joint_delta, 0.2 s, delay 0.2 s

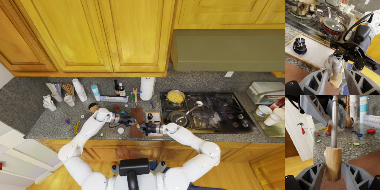R joints 0 -25 -25 -103 83 -8 35, 442 -29 108, 28 92 -26, 92 -33 -21, 23. L joints 11 -39 -12 -85 -72 37 -55, 459 -3 164, -3 -89 -46, -92 -15 36, 23. Camera -87 -37 1111, 67 -4 -74, -6 -100 -1

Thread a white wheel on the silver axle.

R500500500500500500500477 L479577495493501523476537
